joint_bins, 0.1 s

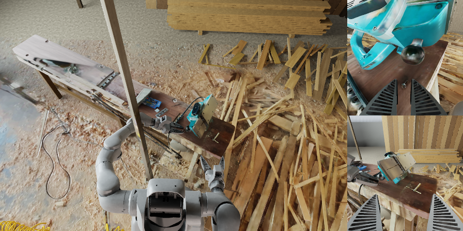R joints -128 4 7 -163 5 -18 5, 332 -262 152, 92 -2 -39, -2 -100 0, 119. L joints -12 25 92 -46 -53 -9 -51, 595 -85 17, 8 -84 -53, -100 -9 0, 30. Camera -161 -19 1346, 55 0 -83, 2 -100 2

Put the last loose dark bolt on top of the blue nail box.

128 128 128 128 128 128 128 253 128 127 128 128 128 128 128 0
